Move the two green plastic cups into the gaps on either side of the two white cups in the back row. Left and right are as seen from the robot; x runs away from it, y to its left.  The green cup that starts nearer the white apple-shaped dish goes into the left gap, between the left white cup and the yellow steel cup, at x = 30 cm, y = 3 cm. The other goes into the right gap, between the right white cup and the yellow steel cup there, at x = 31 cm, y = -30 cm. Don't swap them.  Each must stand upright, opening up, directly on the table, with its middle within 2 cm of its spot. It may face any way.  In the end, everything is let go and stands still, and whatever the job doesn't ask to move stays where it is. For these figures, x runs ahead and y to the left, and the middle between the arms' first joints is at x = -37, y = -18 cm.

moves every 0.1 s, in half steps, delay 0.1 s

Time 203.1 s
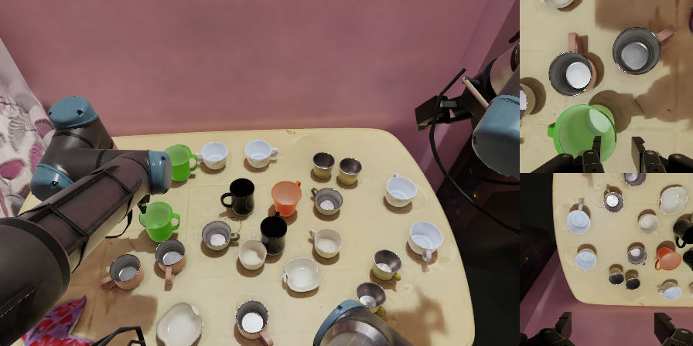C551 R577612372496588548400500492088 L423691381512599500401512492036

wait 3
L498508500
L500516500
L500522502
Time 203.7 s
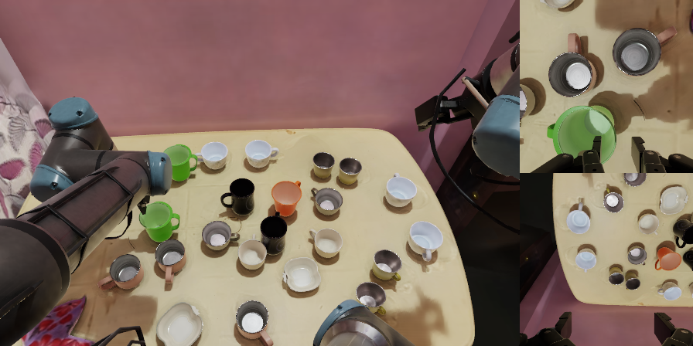C551 R577612372496588548400500492088 L423692381512599501401512492036

L502530502
L502528502
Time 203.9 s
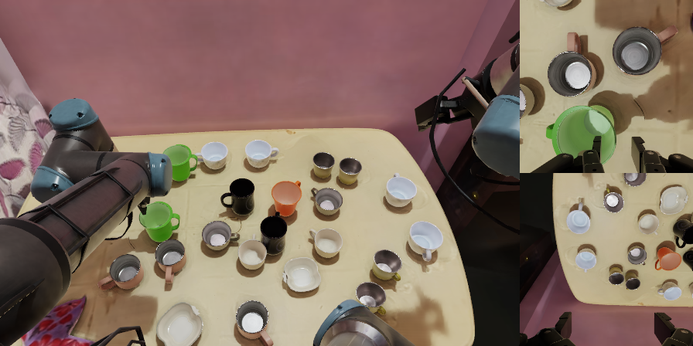C551 R577612372496588548400500492088 L423693381512599501401512492036

L502526500
L502524500
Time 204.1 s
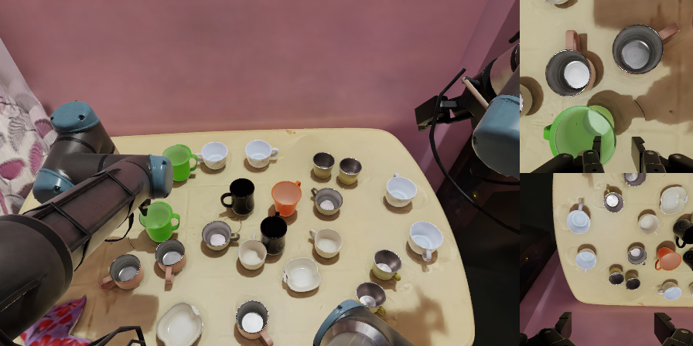C551 R577612372496588548400500492088 L423695381512599501401512492036

L502522500
L502520498
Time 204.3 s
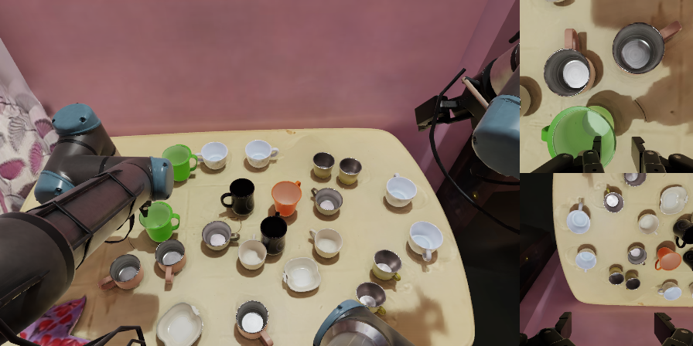C551 R577612372496588548400500492088 L423696381512599501401512492036

L502520498
L502520498
